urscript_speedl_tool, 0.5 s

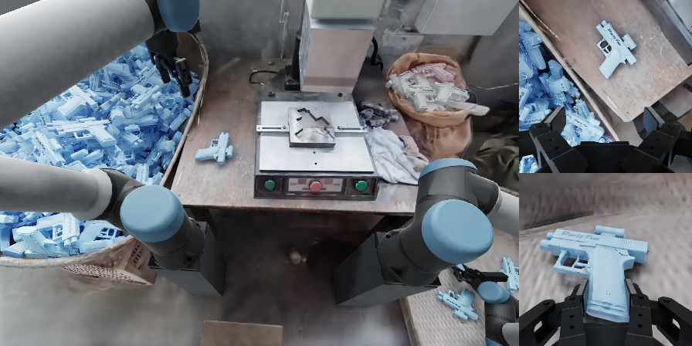R 914 1138 268, 0 64 77, 100 1 -1, 37. L -225 381 550, -3 100 -2, 71 0 -70, 85. Camera 1169, 0 82 58, 100 0 0

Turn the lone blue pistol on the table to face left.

speedl(in_tool([0.049, -0.001, -0.056, 0.00, 0.00, 0.00]), a=5) # right
rq_move(0) # right
speedl(in_tool([0.028, 0.012, 0.224, 0.01, 0.04, 0.64]), a=5) # left
rq_move(69) # left
